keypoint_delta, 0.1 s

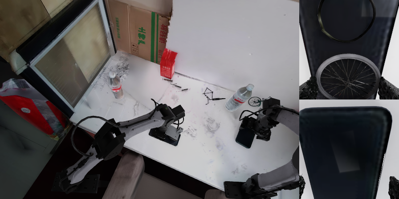R 549 845 260, 0 100 -2, 83 -1 -56, 92. L 65 850 260, -2 100 0, -38 -1 -92, 67. Camera 871, 1 88 48, 100 -1 0

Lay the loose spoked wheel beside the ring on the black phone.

R497510496494500503503501499 L500498500505501507500499496
